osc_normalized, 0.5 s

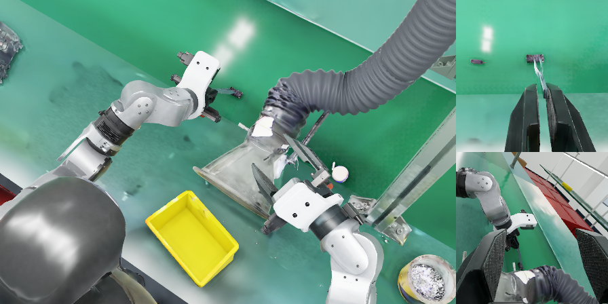R 291 -102 344, 37 93 -2, 79 -30 53, 56. L 447 108 123, 73 0 -68, 0 -100 0, 5. Camera 14 -213 964, 36 24 -90, 55 -83 0

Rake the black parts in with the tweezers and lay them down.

[0.000, 0.000, 0.000, 0.000, 0.000, 0.000, -0.36, 0.149, -0.020, -0.018, 0.000, 0.000, 0.000, 1.00]
